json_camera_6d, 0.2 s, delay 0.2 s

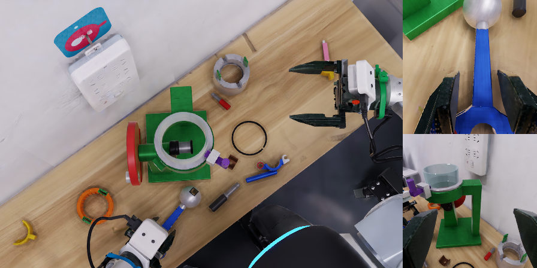R 154 -64 836, -100 -1 5, 2 -97 22, 70. L -72 181 1012, 48 -45 75, 78 61 -14, 34. Camera 1050, 0 -21 -98
{"right": {"position": [0.154, -0.064, 0.836], "rotation": [-0.042, -0.222, -0.974, 0.021, -0.975, 0.222], "gripper": 0.070}, "left": {"position": [-0.072, 0.181, 1.012], "rotation": [0.400, -0.653, -0.643, 0.780, 0.611, -0.135], "gripper": 0.034}}

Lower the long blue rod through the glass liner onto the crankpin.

{"right": {"position": [0.154, -0.064, 0.836], "rotation": [-0.042, -0.222, -0.974, 0.020, -0.975, 0.222], "gripper": 0.070}, "left": {"position": [-0.070, 0.182, 1.020], "rotation": [0.409, -0.648, -0.643, 0.775, 0.618, -0.131], "gripper": 0.003}}
